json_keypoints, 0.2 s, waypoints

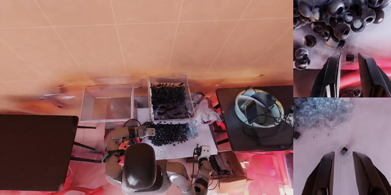R 121 -366 41, 78 -12 -61, -16 -99 -1, 20. L 226 5 17, -1 -3 -100, -100 -2 1, 19. Camera 23 -13 1073, 43 -3 -90, -7 -100 0
{"right": {"points": [27.0, -351.4, 114.1, 124.1, -346.1, 41.0, 117.9, -385.2, 40.8]}, "left": {"points": [227.6, 8.3, 137.0, 207.0, 4.4, 17.3, 245.6, 5.2, 16.9]}}

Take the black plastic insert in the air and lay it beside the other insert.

{"right": {"points": [19.5, -355.0, 118.1, 115.6, -353.2, 43.6, 108.3, -392.0, 43.7]}, "left": {"points": [227.7, 8.4, 136.8, 206.3, 4.3, 17.2, 245.6, 5.3, 16.6]}}
